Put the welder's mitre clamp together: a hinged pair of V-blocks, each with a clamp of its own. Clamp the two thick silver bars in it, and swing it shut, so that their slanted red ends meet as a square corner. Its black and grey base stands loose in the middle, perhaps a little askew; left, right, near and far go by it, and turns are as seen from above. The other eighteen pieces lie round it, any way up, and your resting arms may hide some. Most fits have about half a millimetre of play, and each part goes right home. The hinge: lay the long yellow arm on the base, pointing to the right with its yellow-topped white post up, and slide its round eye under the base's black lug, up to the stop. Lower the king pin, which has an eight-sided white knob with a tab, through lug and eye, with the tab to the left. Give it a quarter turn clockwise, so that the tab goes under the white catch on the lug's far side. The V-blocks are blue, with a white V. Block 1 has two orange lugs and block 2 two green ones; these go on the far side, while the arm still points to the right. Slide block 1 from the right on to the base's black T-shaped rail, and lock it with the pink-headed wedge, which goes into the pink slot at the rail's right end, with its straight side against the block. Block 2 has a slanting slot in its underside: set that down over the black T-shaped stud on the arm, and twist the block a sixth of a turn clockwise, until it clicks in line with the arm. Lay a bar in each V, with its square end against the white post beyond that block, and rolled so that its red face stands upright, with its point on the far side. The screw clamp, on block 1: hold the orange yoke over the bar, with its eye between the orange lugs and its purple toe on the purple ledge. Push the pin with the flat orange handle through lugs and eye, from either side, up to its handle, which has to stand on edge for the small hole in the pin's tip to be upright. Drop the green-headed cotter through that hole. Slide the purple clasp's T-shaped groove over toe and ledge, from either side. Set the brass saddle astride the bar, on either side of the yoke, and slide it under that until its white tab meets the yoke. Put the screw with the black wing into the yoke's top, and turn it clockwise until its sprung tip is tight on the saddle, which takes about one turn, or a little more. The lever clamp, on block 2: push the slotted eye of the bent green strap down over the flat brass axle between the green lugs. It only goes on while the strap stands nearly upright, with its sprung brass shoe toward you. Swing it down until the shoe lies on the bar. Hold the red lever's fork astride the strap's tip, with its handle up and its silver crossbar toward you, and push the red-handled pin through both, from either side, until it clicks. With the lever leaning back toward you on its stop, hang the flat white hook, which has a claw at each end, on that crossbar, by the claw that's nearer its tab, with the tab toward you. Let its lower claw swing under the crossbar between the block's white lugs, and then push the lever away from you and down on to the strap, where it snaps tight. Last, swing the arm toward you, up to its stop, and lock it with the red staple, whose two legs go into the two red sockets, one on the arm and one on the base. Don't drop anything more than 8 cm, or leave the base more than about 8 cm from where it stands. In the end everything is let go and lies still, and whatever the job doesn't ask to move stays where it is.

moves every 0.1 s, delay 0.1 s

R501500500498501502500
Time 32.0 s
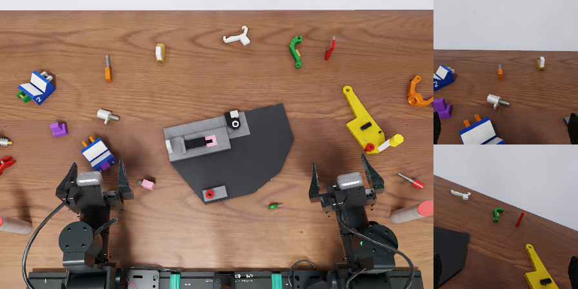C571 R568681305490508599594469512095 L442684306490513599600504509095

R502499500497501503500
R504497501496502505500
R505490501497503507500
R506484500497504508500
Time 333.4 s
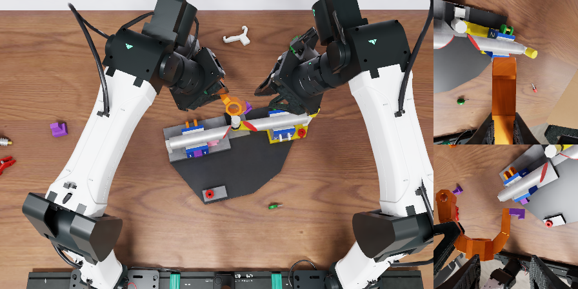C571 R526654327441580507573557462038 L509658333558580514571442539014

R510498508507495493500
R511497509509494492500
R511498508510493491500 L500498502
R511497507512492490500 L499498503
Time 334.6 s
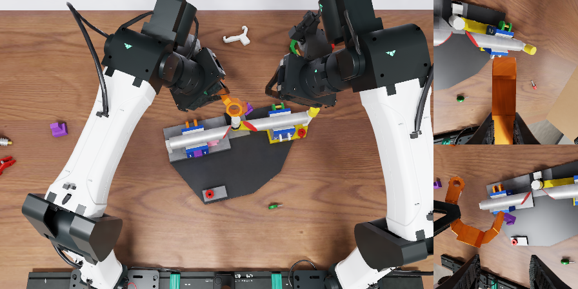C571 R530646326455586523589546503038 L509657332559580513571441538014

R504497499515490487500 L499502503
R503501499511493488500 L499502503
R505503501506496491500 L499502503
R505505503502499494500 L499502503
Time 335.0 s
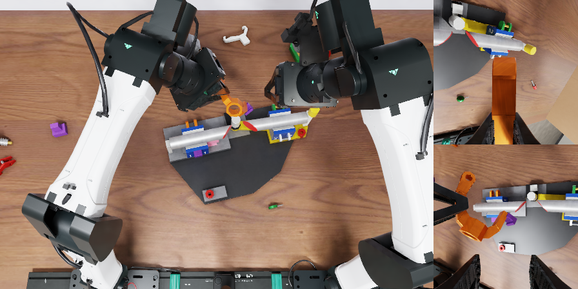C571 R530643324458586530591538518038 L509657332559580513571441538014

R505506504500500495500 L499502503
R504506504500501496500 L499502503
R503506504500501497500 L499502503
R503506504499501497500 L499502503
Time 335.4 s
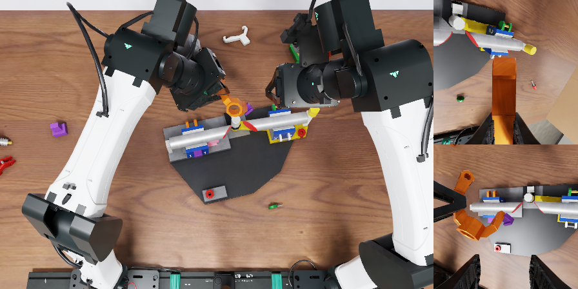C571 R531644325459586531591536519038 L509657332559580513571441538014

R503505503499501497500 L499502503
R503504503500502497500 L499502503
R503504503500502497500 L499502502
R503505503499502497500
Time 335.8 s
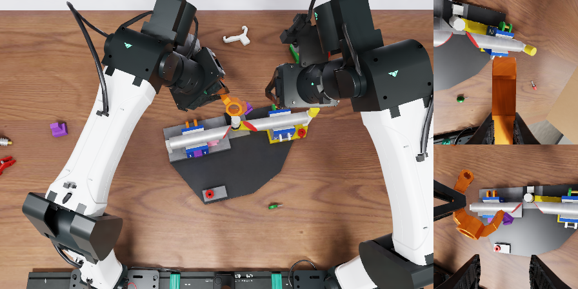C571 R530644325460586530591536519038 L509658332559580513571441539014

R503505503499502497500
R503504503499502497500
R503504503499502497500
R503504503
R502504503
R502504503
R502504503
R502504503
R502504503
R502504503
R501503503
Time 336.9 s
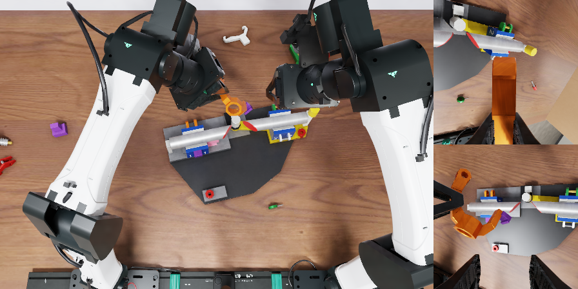C571 R531644325461587531592534518038 L509658333558580513571441539014

R500502503
R500502503
R500502503
R499502503
R498500501505496497500
R496499500511492493500
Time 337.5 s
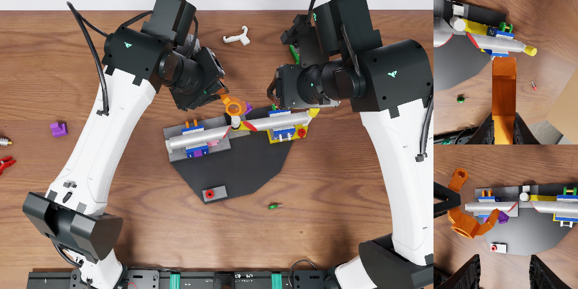C571 R531644325462587531592533519038 L509658333558580513571441539014

R494499497515489490500
R496497493518488488500
R497496494519488487500
R497498494520489487500
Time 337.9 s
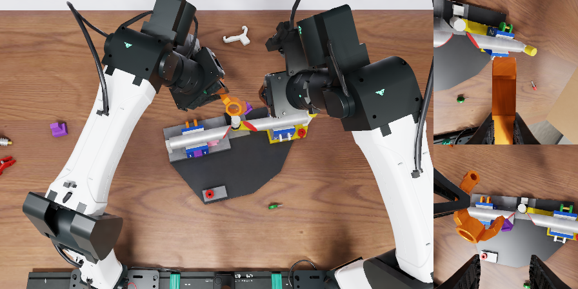C571 R527644324465584542591520536038 L509658333558580513571441539014

R496503495520490487505
R496506495519490486505
R496507495520491487500
R495508495521492487500
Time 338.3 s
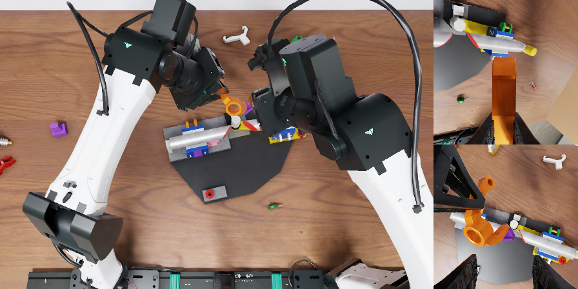C571 R523644323466575557587502549042 L509658333559580513571441539014

R495510493521493488500
R495512493521493488500
R496514494521494488500
R496517493521495488500
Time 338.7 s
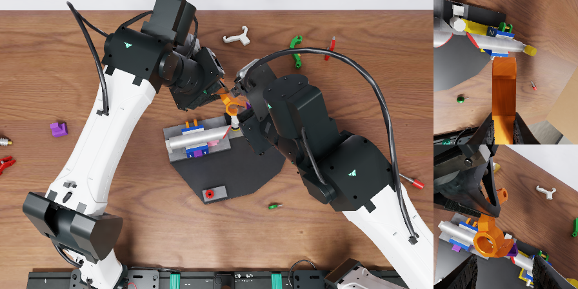C571 R518646320465562570581482556042 L509658333559580513571441539014

R497519493521497489500
R500519493520498490500
R504516496515500491500
R505514497513501491500
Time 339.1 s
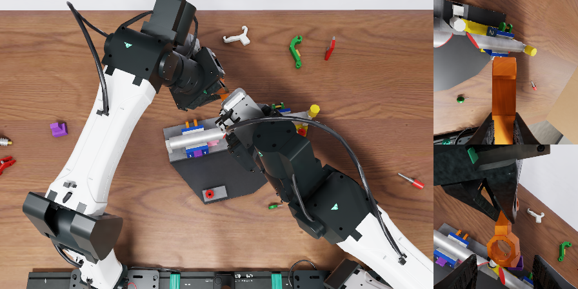C571 R514651318463547580576465555042 L509658333559580513571441539014

R504512498513501493500
R504512497512500493500
R506511498508501494500
R505510499508501494500
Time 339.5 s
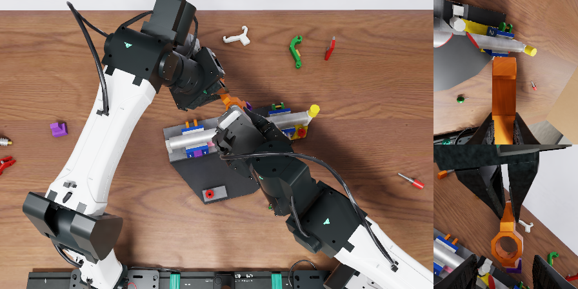C571 R514653317464537586574455551042 L509658333559580513571441539014

R504509499510501495500
R504511499511501494500
R505512499510502493500
R506510500508502493500
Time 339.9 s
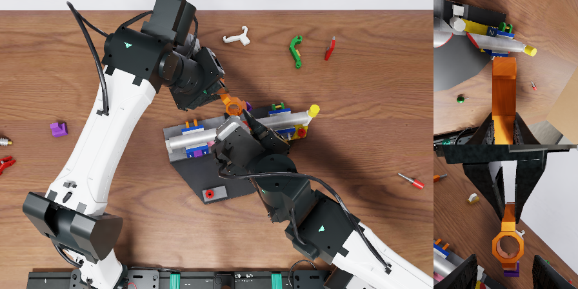C571 R514654317464527589572448545042 L509658333559580513571441539014

R507509501506502493500
R506506500504502495500
R505505500502502497500
R504504500
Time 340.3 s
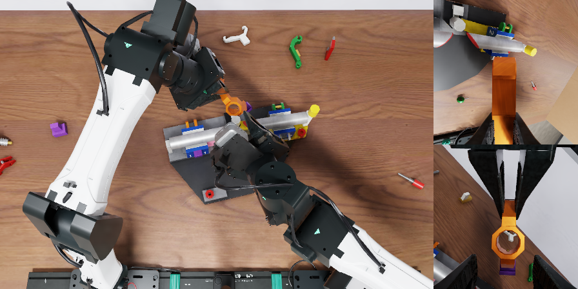C571 R514655317466525591570442542042 L509658333559580513571441539014

R503503500
R503503500
R503503500
R502503500
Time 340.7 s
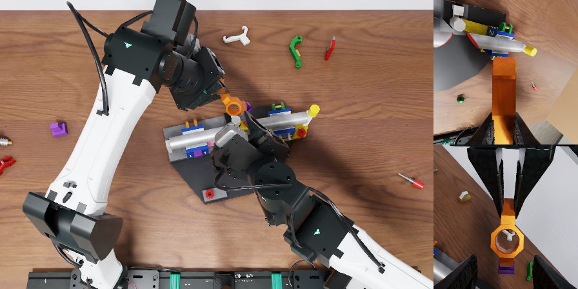C571 R515655317467524591570442541042 L509658333558580513571442539014

R502503500
R502503500
R502503500
R502503500
R502504499
R502503499
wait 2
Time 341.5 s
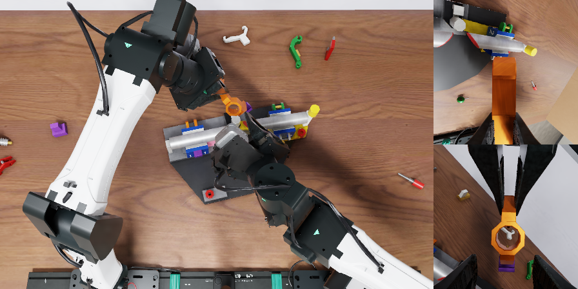C571 R515656317467525591570442541042 L509658333558580513571442539014

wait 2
R499502507
R498504513501500501500
R497507514
R496513513498499498500
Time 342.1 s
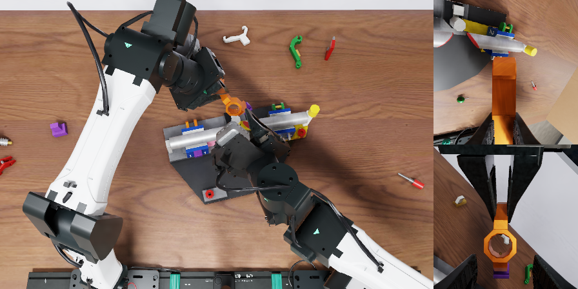C571 R515654319468520593573443538042 L509658333558580513571442539014

R494514511497498497500
R494511511497498498500
R494509512498498499500
R493506512
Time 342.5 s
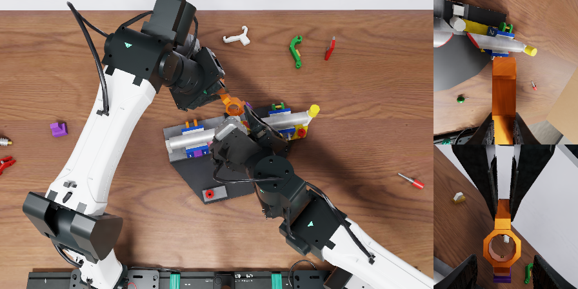C571 R515657322468523592571442539042 L509658333558580513571442539014

R493505512
R493505512
R493502512
R493500512
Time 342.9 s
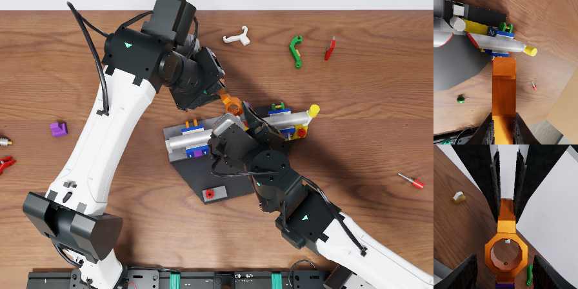C571 R514659324468524592571442539042 L509658333558580513571442539014

R494498510
R495495508
R495493507
R495493506
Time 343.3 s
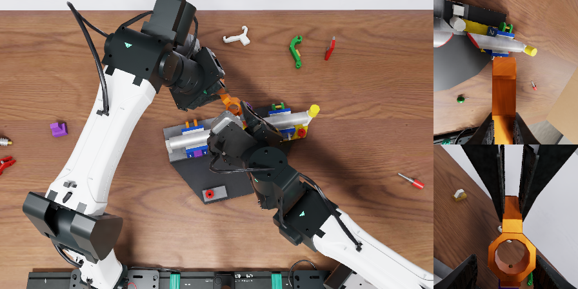C571 R513661325468524592570441540042 L509658333558580513571442539014

R495493507
R495493507
R495493507
R495493506
R495493507
R496493505
R496492505
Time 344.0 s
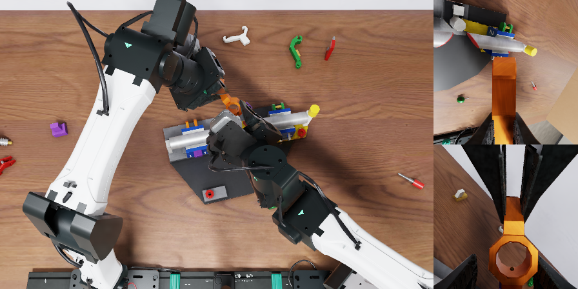C571 R513661325468525591570441540042 L509658333558580513571442539014

R497492504
R497492504
R497492504
R497492504
R497492504
R497492504
R497493504
R497495504
R498498502
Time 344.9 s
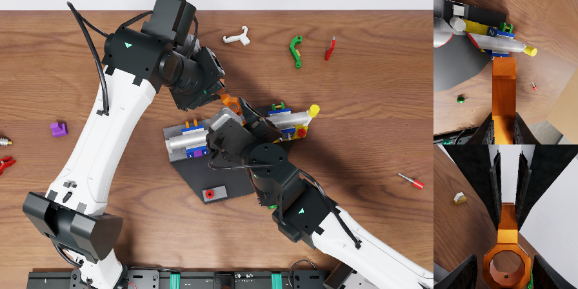C571 R513659326467524591571442540042 L509658333558580513571442539014

R498499502
R499499501
R499499501
R499499501
R499499501
R499499501500500500460
R499499501500500500460
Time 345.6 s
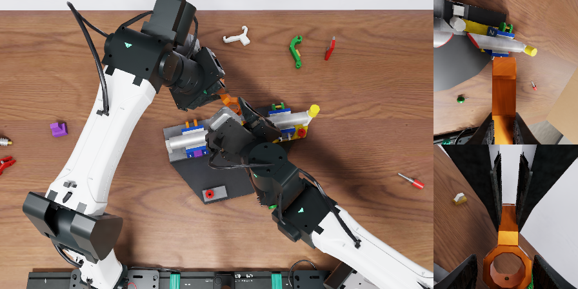C571 R513659326467523592571442540030 L509658333558580513571442539014

R498499501500500500471
R498499501500500500471
R498499501500500500471
R498499501 L500499500500500499514
R498499501 L500499500500500499514
L501499500500500499512
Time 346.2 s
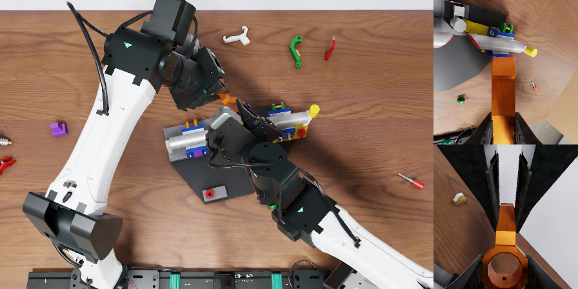C571 R512660326467524591570442540030 L509658333558580514571441539026

R499497500
R499496499
R500497499
R500498499 L496495497
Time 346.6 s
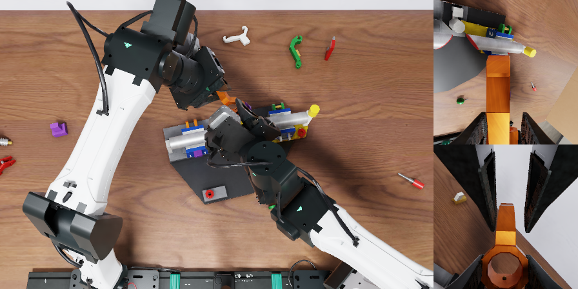C571 R512660327467524591570442540030 L509658333559580514571441539027

R500498499 L493491497
R500497499 L488483496
R500498499 L486475496
R500497499 L486470498503501499500
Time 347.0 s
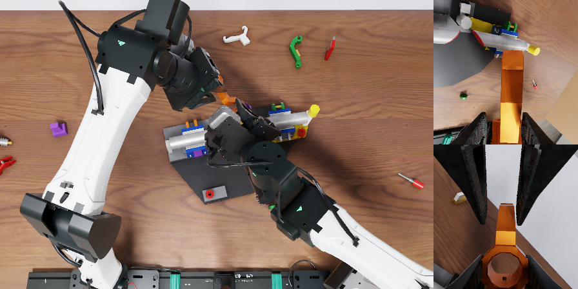C571 R512660327467524591570442540030 L505655331558580513571442541027

R500498499 L485473498
R500497499 L488485508504502500500
R500498499 L491498517506502501500
R500497499 L488509526507502503500
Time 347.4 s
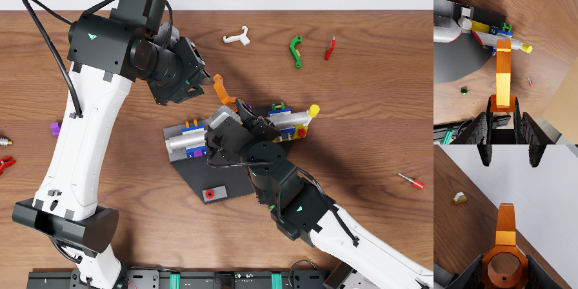C571 R512660327467524591570442540030 L500648332558580516570441540027

R500498499 L485513532510502504500
R500497499 L479516536512502507500
R500498499 L476521535512501509500
R500498499 L475526534511501510500
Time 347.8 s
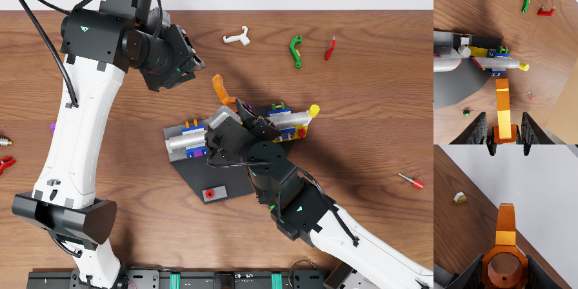C571 R512660327467524591570442540030 L496649341557578525571437532027

R500498499 L473531531510501511500
R500497499 L471532529511501512500
R500498499 L469531527511501513500
R500498499 L477519516508501510500
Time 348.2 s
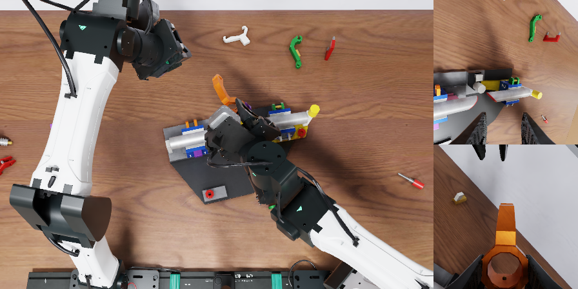C571 R512660327467524591570442540030 L487660354550579536577440523027

R500498499 L477516513510500510500
R500498499 L475519515512500511500
R500498500 L470523514513499513500
R500498500 L466523512513499514505
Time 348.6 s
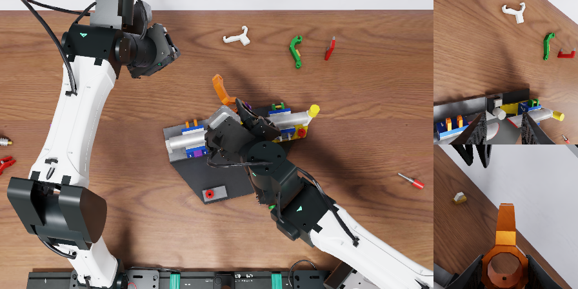C571 R512660327467524591570442540030 L480669361544578545581444517027

R500498499 L467523509513499515505
R500498499 L467522507513499515500
R500498500 L467524504513498515500
R500498500 L467526502513497515500
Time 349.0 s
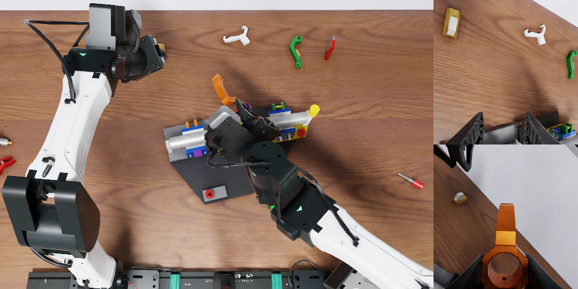C571 R512660327467524591570442540030 L471679365534575557587452511031

R500498499 L467527500512497515500
R500498499 L476516498508498512500
R500498500 L475516497507497512507
R500498500 L474516500510497513507
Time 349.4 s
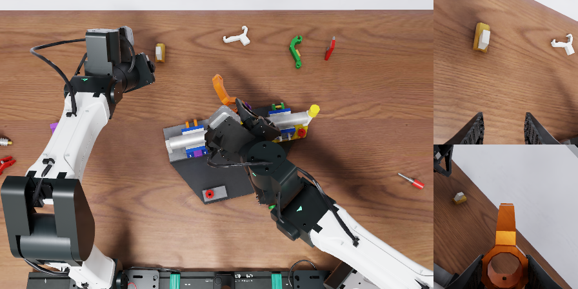C571 R512660327467524591570442540030 L463689365526572565591460508035

R500498500 L469522498511496515500
R500498500 L475517497507496512500
R500498499 L474517496506496513500
R500498499 L472517500509496514500
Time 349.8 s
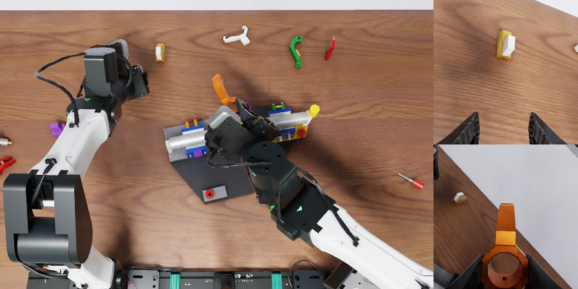C571 R512660327467524591570442540030 L456697365517567573595469507037

R500498500 L467524499509495515500
R500498500 L464530498507494516500
R500498499 L463536500505493516500
R500498499 L464542500503493516500
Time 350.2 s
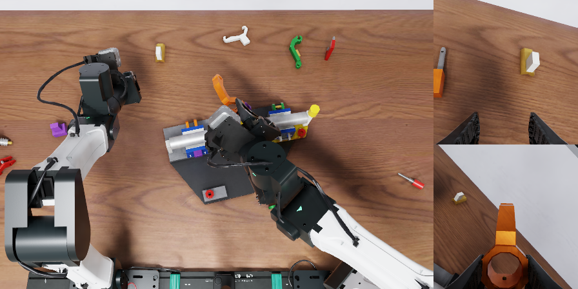C571 R512660327467524591570442540030 L447702367505555583598480507037

R500498500 L474535498499494512500
R500498500 L477529499498495511500
R500498500 L479521504501495510500
R500498500 L478522504501495510500
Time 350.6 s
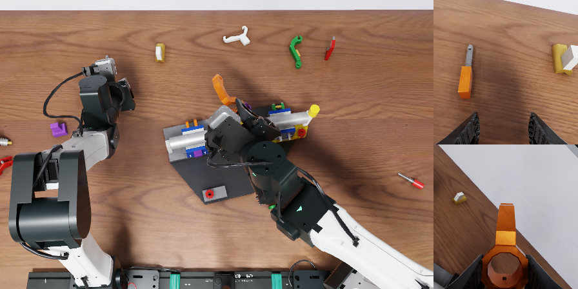C571 R512660327467524591570442540030 L440709369496551586599489511037

R500498499 L480525501498495509500
R500498499 L483522500498496508500
R500498500 L486516500498497506500
R500498500 L488514500498497505500
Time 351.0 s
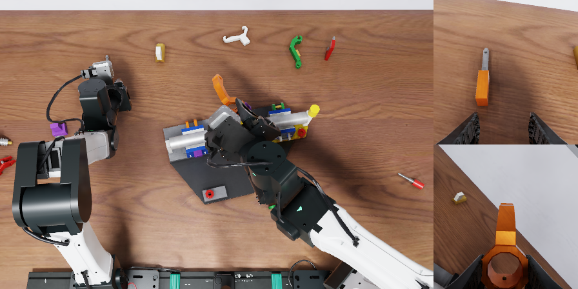C571 R512660327467524591570442540030 L436714369491550586599495513038

R500498500 L489514500499497504500
R500498499 L489514501499497504500
L489515501498497504500
L489515501498497505500
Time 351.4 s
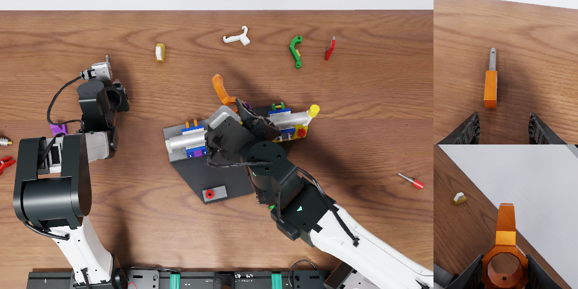C571 R512659327467524591570442540030 L434716370489549586599497514038

L491511501499497504500
L492508501499497503500
L493506501499497503500
L494506501499498502500
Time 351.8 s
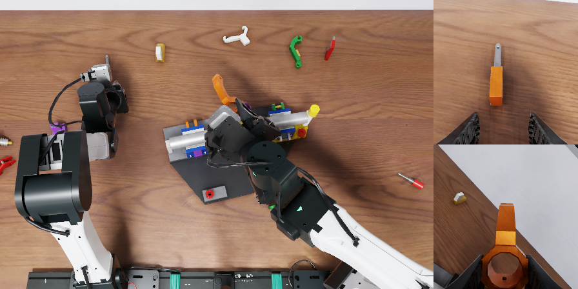C571 R512659327467524591570442540030 L433717370488549586599499515038

L495506501499498502500
L495506501498498502500
L495506501498498502500
L495506501499498502500
L495506501499498502500
L495506500498498502500
L495506500498498502500
L495506500498498502500
L496506501498498502500
L496506500498498502500
L495506501
L496506501
L496506501
L496505501
L495506500
L496506501
L496506501
L496506500
L496505501
L496506500
L496506501
L496506501
L495508504
L493511508498498502500
L493513511
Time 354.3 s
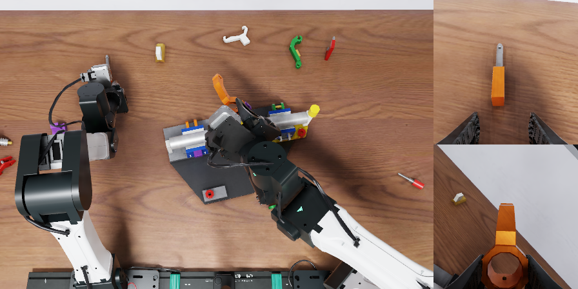C571 R512659327467524592571442540030 L432719370487550586599499515038

L492511515
L492508517
L493506517
L493504514
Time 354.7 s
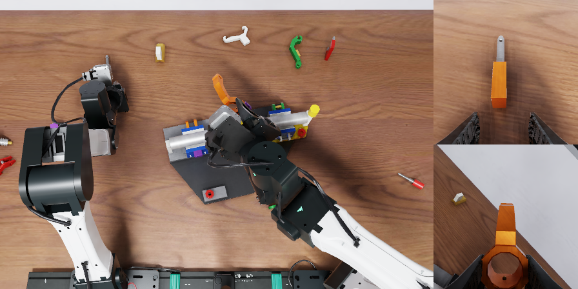C571 R512659327467524592571442540030 L431723373487551585599499515038

L494503513
L494503513
L494505513
L494504511
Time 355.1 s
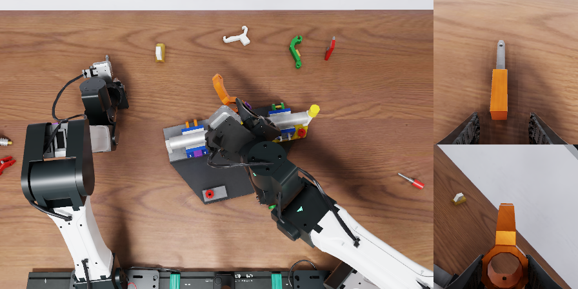C571 R512659327467524592571442540030 L431723376487550586599500516038

L494504510
L495504511
L495504509
L495504507
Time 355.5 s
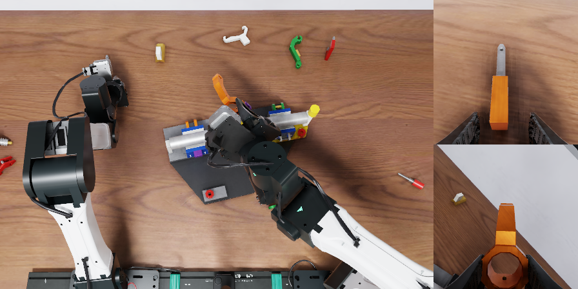C571 R512659327467524592571442540030 L431724377487549586599500516038

L496504505
L496503506
L496503506
L496503506
L496503505
L496503505
L496502503
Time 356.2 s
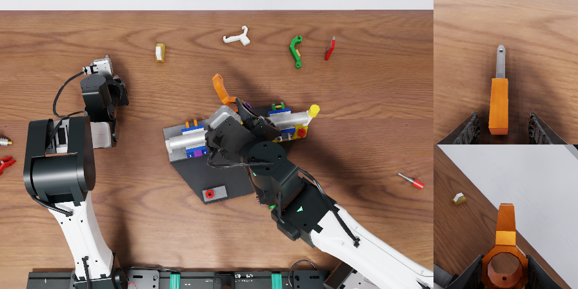C571 R512659327467524592571442540030 L431724378487549586599500516038

L496502503
L496502503
L496502503
L496502503
L496502503
L497502502
L497501501
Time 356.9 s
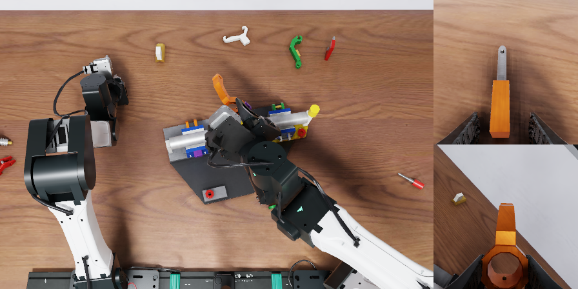C571 R512659327467524592571442540030 L430724379486550586599501516038

hold
hold
hold
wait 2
L500500500500500500462
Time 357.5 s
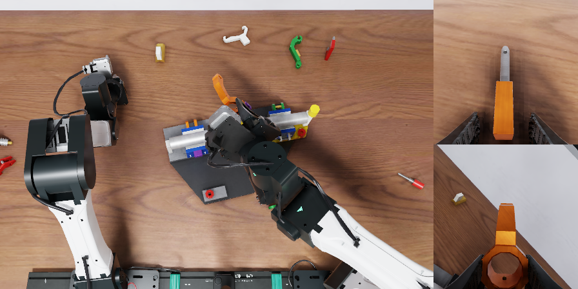C571 R512659327467524592571442540030 L430725379485550585599501517038

L500500500500500500462
L500500500500500500487
L500500500500500500489
L500500500500500500489
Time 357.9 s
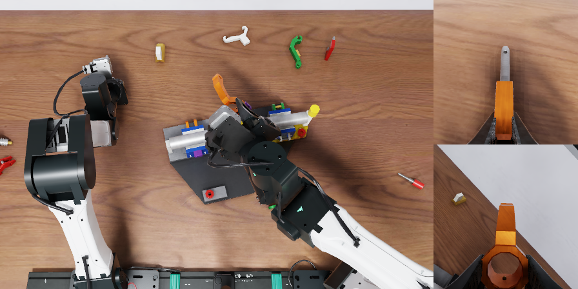C571 R512659327467524592571442540030 L430725379485550585599501517012

L500500500500500500489
R497502502498500501490 L500492500
R495503503496500502490 L500484500
R491504504494500503490 L501471499499501500490
R488508505492500503490 L502458498499503501490
R485514507490500503490 L507458497498509504490
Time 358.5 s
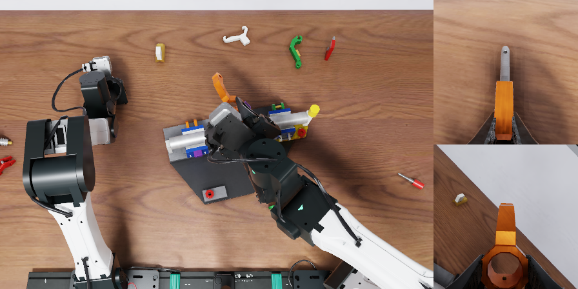C571 R512658327468526591573445541030 L429724377485557581599502517012

R483518507488500504490 L511458500499515506490
R481519507487500505490 L516463499498520507490
R479518506486500506490 L520468497497524507490
R477520505484501506490 L522470495497526506490
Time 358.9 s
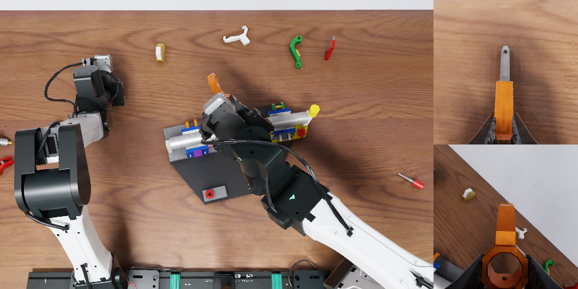C571 R508661329469536588575453546030 L432721373493566575600509502012

R475522505482502507490 L523469495498527505490
R474525505480504508490 L524468493500528504490
R474527504479506509490 L525467492501529503490
R475528503478508509490 L526468490502530502490
